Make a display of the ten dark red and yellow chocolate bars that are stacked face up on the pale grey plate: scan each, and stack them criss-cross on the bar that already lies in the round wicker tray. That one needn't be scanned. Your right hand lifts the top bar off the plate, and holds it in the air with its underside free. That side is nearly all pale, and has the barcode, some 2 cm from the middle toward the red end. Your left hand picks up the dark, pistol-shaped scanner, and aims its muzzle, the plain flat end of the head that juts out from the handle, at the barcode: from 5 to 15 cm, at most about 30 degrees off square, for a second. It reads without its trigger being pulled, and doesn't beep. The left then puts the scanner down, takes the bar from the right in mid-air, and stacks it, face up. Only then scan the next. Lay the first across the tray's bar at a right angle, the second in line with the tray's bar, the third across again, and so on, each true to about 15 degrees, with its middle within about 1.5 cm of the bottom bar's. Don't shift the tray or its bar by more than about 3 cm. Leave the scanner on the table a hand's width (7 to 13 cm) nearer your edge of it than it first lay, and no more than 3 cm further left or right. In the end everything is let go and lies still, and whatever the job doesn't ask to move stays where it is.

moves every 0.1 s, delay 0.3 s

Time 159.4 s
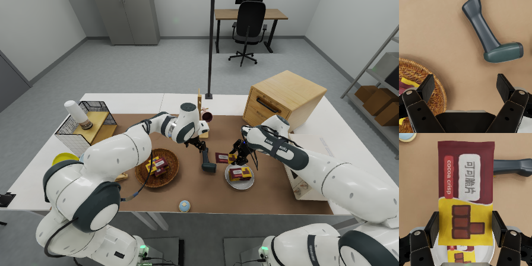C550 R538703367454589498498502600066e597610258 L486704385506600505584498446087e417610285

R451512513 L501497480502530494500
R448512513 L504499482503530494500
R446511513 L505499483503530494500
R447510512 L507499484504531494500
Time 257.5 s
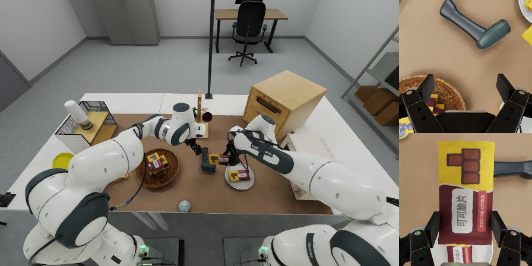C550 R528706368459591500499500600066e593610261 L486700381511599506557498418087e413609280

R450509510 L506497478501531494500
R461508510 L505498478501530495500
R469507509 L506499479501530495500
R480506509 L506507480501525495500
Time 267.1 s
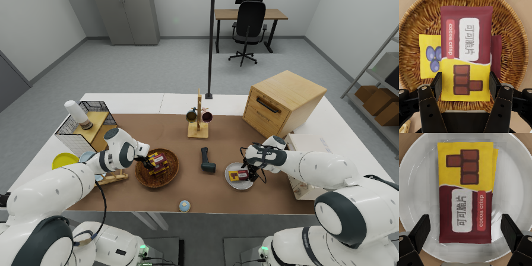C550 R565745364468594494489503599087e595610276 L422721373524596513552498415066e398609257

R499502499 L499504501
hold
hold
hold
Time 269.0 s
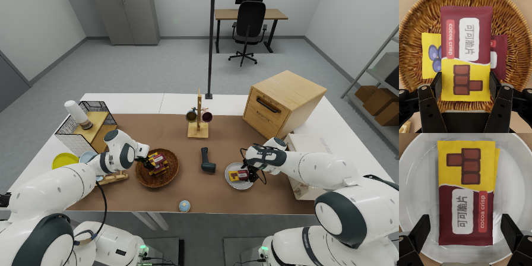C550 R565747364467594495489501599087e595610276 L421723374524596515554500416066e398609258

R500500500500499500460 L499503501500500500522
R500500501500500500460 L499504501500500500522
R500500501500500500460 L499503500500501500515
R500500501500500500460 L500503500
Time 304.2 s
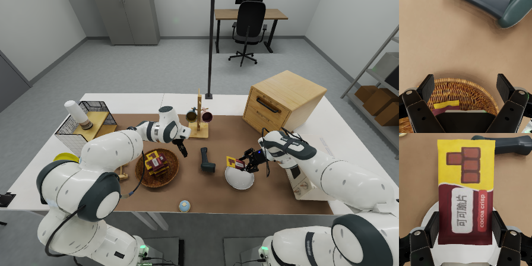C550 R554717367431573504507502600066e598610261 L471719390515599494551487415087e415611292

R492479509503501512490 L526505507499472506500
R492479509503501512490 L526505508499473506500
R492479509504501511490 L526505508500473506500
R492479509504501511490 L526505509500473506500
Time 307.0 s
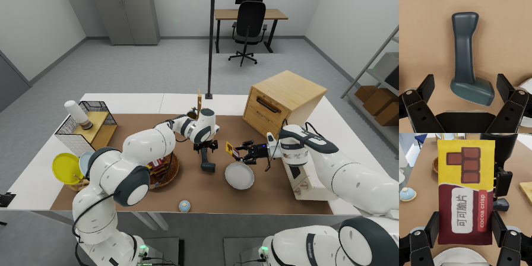C550 R545695371409540512513500599066e601610258 L504724393499600499600501506087e432622306

R500503502
R500502501
hold
hold
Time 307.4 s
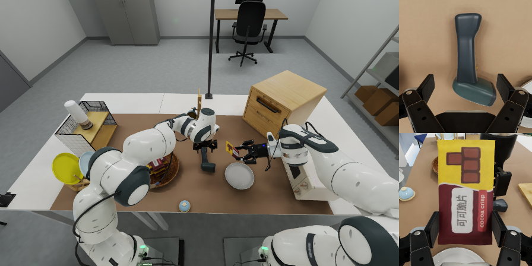C550 R545695371409540512513500599066e601610259 L504724393498600499600502507087e432622306

hold
hold
L500507500500500500486
L500514500501500500486
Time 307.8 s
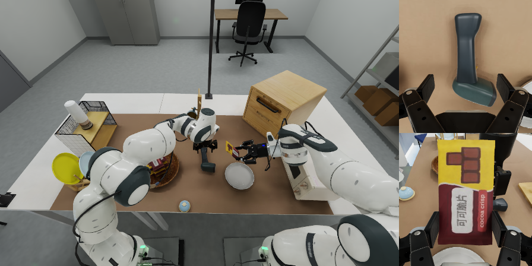C550 R545696372409541512513500599066e601610259 L504725393498600499600502507087e432622306

L500529499501500500487
L501541499
L502544499
L502548499501499499500
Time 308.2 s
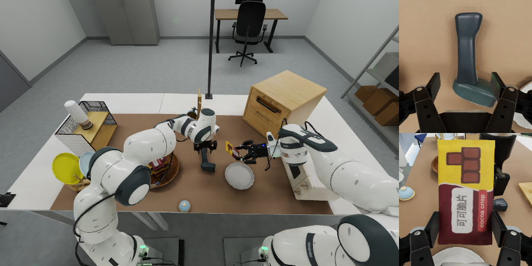C550 R545696372409541512513500599066e601610259 L503727393497600498600503507074e433623307

L501549500
L501539501
L501525501503499498460
L501511501503499498460
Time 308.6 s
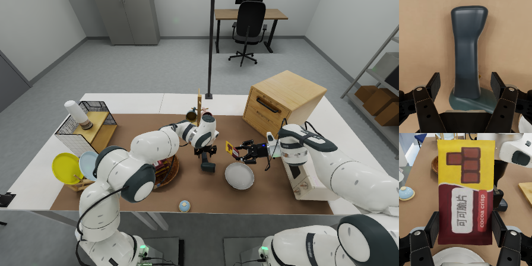C550 R545696372409541512513500599066e601610259 L504740392496600497600504507074e435626311

L501502501503500498460
L500499500503500498460
L500499500503500498460
L500499500503500498460
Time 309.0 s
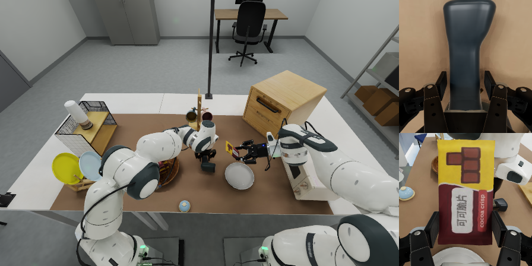C550 R545696372409541512513500599066e601610259 L504747392496600497600504508043e437628313

L499499499502500499460
L498499498
L498499498
L498499498
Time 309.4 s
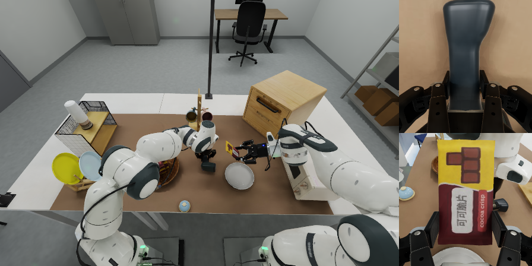C550 R545696372409541512513500599066e601610259 L504747393498600499600502508043e437628313

L498499498
L500489499499500498490
L503478500499500496490
L508470502497500490490
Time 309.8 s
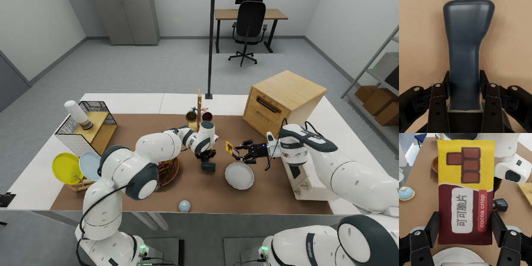C550 R545695372409541512513500599066e601610259 L504747393498600499600502508043e436627312

L513464503495501484490
L516463503492502478490
L517465504492503475490
L519466504492503473490
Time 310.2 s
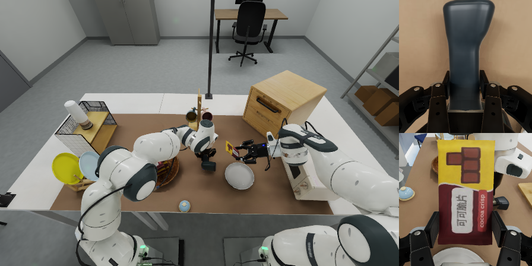C550 R545695372409541512513500599066e601610259 L506741393503600499600497509043e434626311

L521467504492503472490
L523468504493504473490
L523468505494504474490
L520473504495504478490
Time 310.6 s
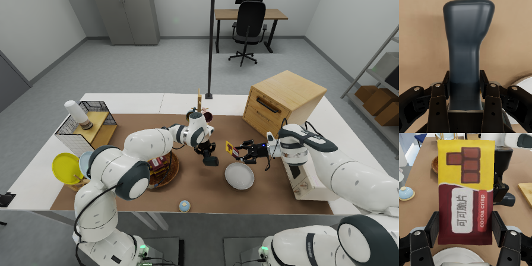C550 R545695372409541512513500599066e601610259 L509732394526596491596475511043e429623311

L518476503496504482490
L514481501497504488490
L512484500497504491490
L511486499497503493490
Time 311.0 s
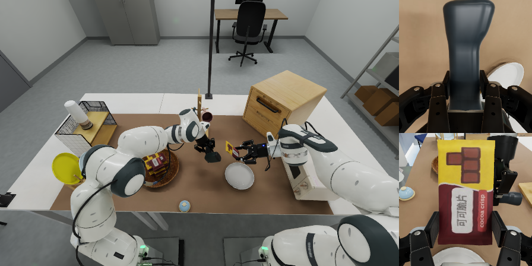C550 R545696372409541512513500599066e601610259 L513727396544589487590458512043e426623312

L510487499498503494490
L509487500498503494490
L508488500498503494490
L506489501498503495490
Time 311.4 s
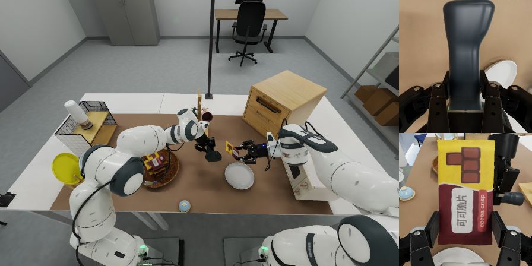C550 R545695371409540512513500599066e601610259 L514726396546588486589455512043e425623312

L504492502499502497490
L503496502
L503500501
L503503500
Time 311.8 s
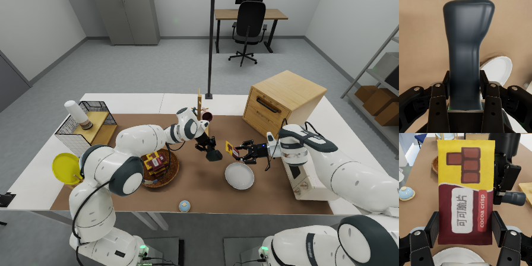C550 R544695371409540512513500599066e601610259 L515723395549585484587452511043e425623312

L502504500
L501504501
L500503502
L500502502
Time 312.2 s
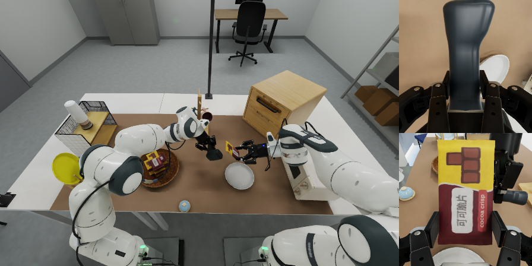C550 R544695371409540512513500599066e601610259 L516722395550585483587451510043e424623312

L500500502
hold
hold
hold
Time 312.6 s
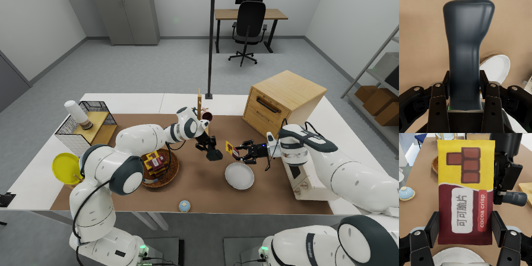C550 R544695371409540512513500599066e601610259 L516723395550585483587451510043e425623313

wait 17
L498504499501500502490
L496506499501500505490
L490514498503500512490
L484521497505500518490
L481526495506499523490
L480529494507498526490
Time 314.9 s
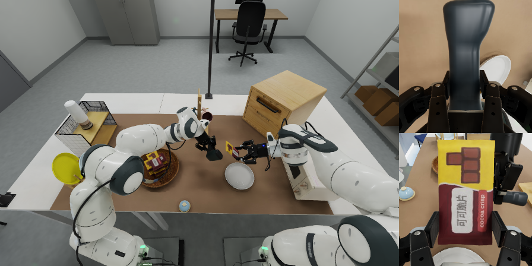C550 R544695372409541512513500599066e601610259 L515724396547587484588454509043e425623312

L479530494508497527490
L478530495508497527490
L480531496508498524490
L480532497507498521490
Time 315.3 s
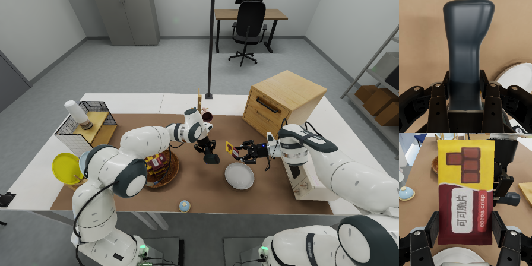C550 R544696372409541512513500599066e601610259 L509731394524597490597477505043e429624311

L484533498504498515490
L488534499503498510490
L491525501502498505524
L494515502501498503524
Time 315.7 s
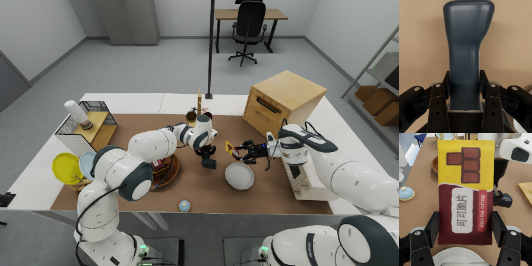C550 R545696372409541512513500599066e601610259 L505740393502600498600498504043e433625311

L495507502501498502524
L496502502501498502517
L497502501501498501505
L497502501
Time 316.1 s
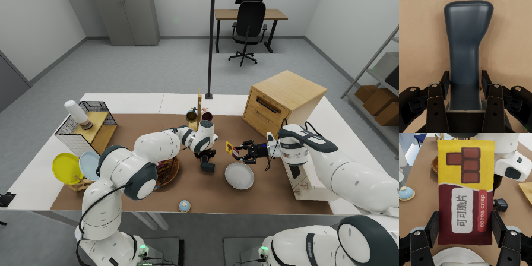C550 R545696372409541512513500599066e601610259 L503746393499600498600501504061e435627312

L498502500
L498502500
L499502500
L499502499
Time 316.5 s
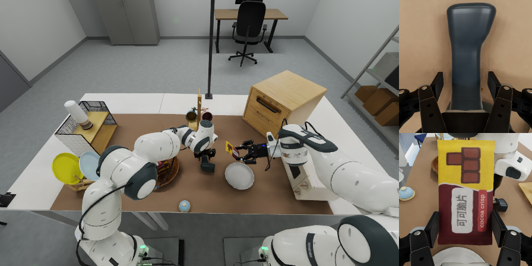C550 R545696372409541512513500599066e601610259 L503746393498600499600502506066e435627312

L499502499
L499502499
R499501500500500498490 L500493499500500500522
R499502500499499496490 L500484500500500500522
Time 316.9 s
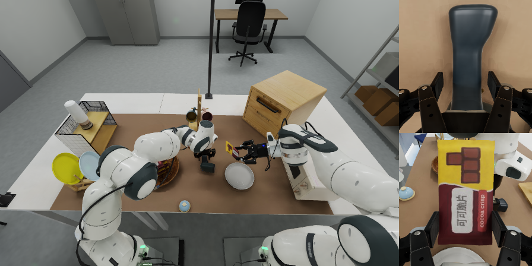C550 R545696372409541512513500599066e601610259 L503746393498600499600502506066e435627312

R498503499499498492490 L499469499500501500521
R497504500500498490490 L498455498500502500508
R497502501500498489490 L496451496
R496503501500497487490 L489448491499508500500
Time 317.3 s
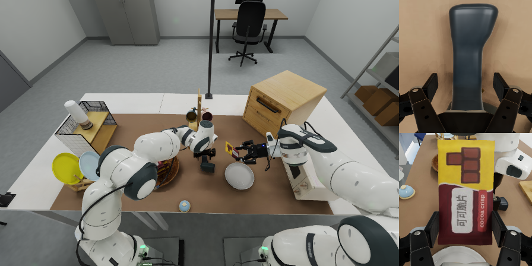C550 R544697371411544511512500599066e601610258 L503744394499600500600501506088e435626311

R496504501500497485490 L484448487499514500500
R496503502500497488490 L483459486499514500500
R496503502499497487490 L477462481499519500500
R496505502499497485490 L473463477499523499500
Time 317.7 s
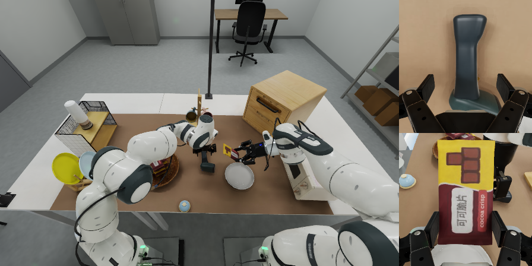C550 R544698370417555508510499600066e600610257 L503731394499600503600501502087e432622307

R497504503499498488490 L476471477498520499500
R495504502500497487490 L473468475498521499500
R496505502499497486490 L472465473498524498500
R497504502499497488490 L478471475497520498500
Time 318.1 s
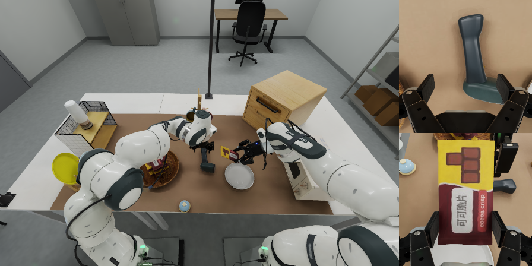C550 R542700370426567506507499600066e599610256 L497721393500600505599501485087e427617300

R496504502499497487490 L476468473498521497500
R496506503499497486490 L475465471498524497500
R496505503499498488490 L479472474498520497500
R495506503499497487490 L480471473498522497500
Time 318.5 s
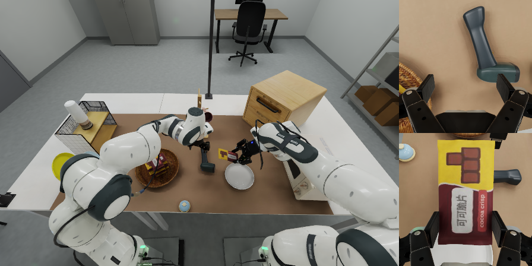C550 R542701369436577503503499600066e597610255 L491713390502600507594500467087e421613293

R495508504499497485490 L482472473498525497500
R488509504499497485490 L488478473498528497500
R481510506499497487490 L494482474499530496500
R468510507498497492490 L499488476499531496500
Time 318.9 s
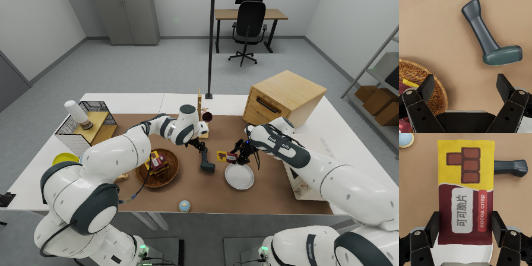C550 R541703368448585501501500600066e595611255 L485705386505600508586500449087e416610285

R460511508498498496490 L503492477499531496500
R453511509 L506494479499531496500
R449512509 L508494480500531495500
R446511509 L510494480500531495500
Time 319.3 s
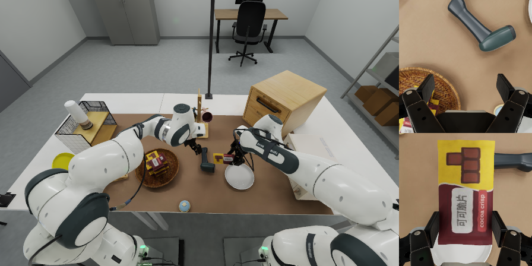C550 R535704368458591500499500600066e593610258 L484701381509599507568499427087e413609280

R445511508 L510494481501532495500
R447511508 L511494482501532494500
R450511508 L511494482501531494500
R460509507 L511495483501530494500
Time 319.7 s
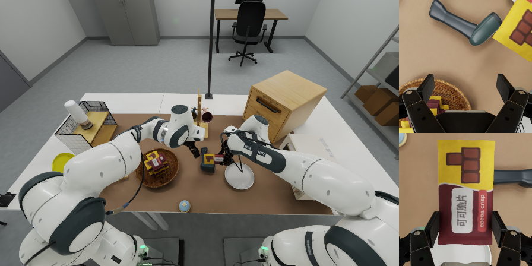C550 R521706369459591500499500600066e591610264 L486700378512599505544499410087e412608277

R469508507 L511496483501529494500
R480506506 L511503485501524495500
R487505506 L511509487500519495500
R491504505 L509510490500513496500
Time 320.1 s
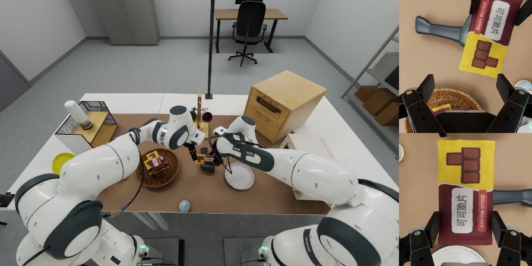C550 R510708370459591499498500600066e589610269 L488700374516599503517500402087e411608276

R493504504 L508511492499508496500
R493504503 L507511494499505497500
R494505503 L508510496499504497500
R494504503 L508510496499504497500
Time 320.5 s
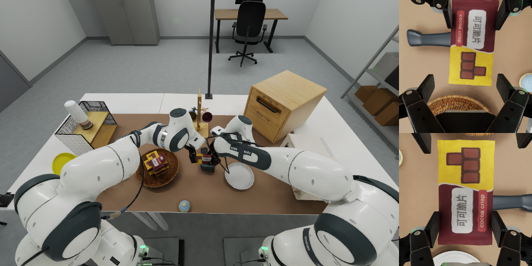C550 R508708370459591499499500600066e588610272 L490703372518598502505501400087e411608276

R496503503 L509510497498504497500
R498502502 L508510497498504497500
L508508497498503497500
L508506497498503497500
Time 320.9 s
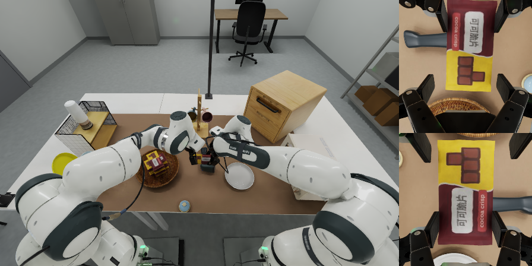C550 R506709371458591498498501600066e588611274 L490706372518598502504502400087e412608276

L508505496498503497500
R501499499 L508503496498503497500
R501499499 L508502496498503497500
R501499499 L508501496499503497500
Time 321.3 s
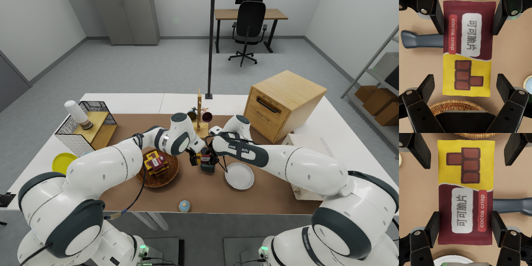C550 R506710371458591498498502600066e588611275 L490708372518598502504501400087e412608277

R501499499 L507500497499503497500
R501499499 L507500496498503497500
R501499499 L505500497499503498500
R501499499 L503500498
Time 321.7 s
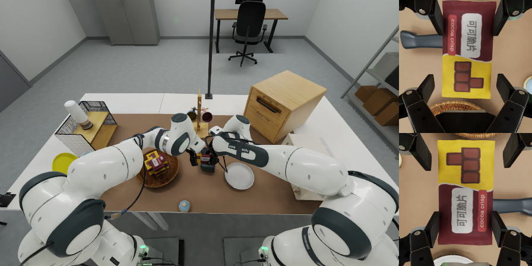C550 R506710371458591498498502600066e588611275 L491709372519598502503501400087e412608277

R501499499
hold
hold
hold
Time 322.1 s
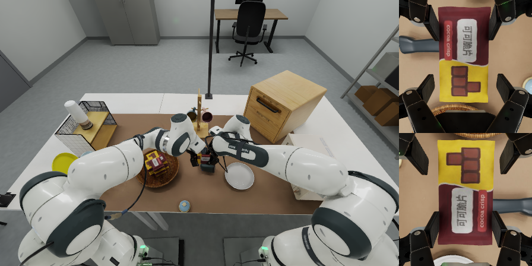C550 R506709371458591498498501600066e588611275 L492709371520598501501500400087e412608277

hold
R501501499
R501501499
R501501499
R501501499
R501501499
R501501499
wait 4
L500500500499500500460
L500500500499500500460
L500500500499500500460
